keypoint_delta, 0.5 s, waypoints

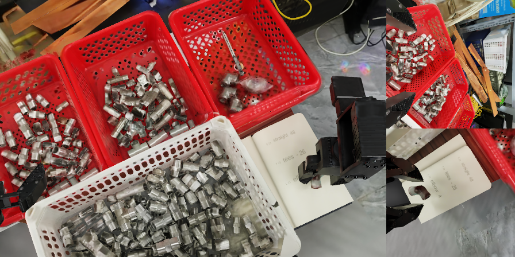R 259 719 145, 3 100 -6, 100 -4 -7, 21. L -321 622 169, 13 56 82, 99 0 -15, 82. Camera 806, 0 94 33, 100 0 0

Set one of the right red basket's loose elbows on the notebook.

R508532481522498494480500499
